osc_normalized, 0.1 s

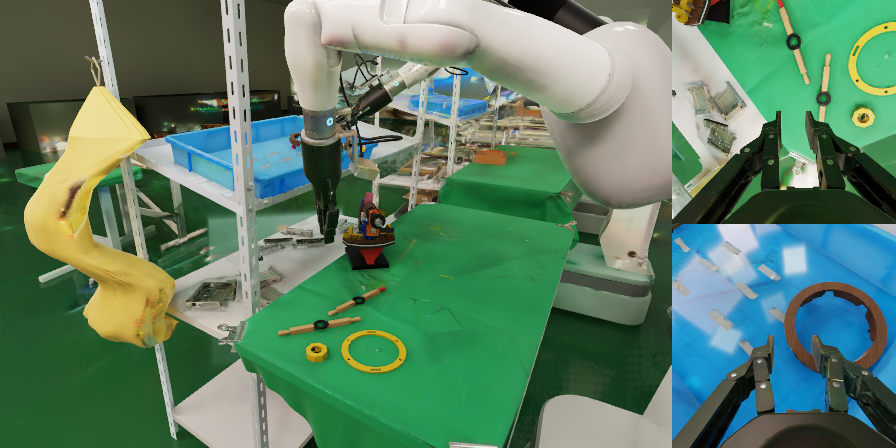R 701 -138 360, 69 45 -57, 62 -77 14, 41. L 420 312 226, 14 -31 -94, -73 61 -31, 25. Camera 2 988 551, 47 -81 -35, -86 -51 0

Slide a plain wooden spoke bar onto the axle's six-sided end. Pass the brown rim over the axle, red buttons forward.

[0.000, -0.001, -0.002, 0.000, 0.000, 0.000, 0.14, 0.061, -0.029, 0.058, 0.037, -0.041, -0.047, 0.44]
